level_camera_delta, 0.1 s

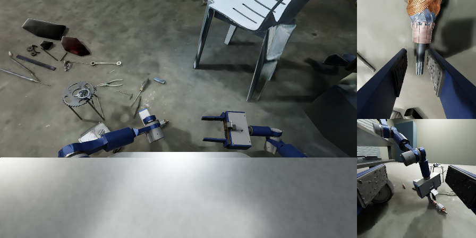R 110 633 285, -99 -12 0, 0 -1 100, 86. L -165 880 397, -17 94 30, 46 34 -82, 27. Base. Camera 901, 0 89 46, 100 0 0

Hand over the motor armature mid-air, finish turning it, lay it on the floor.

R500500500500500500501 L502494501500500500505 B500500500
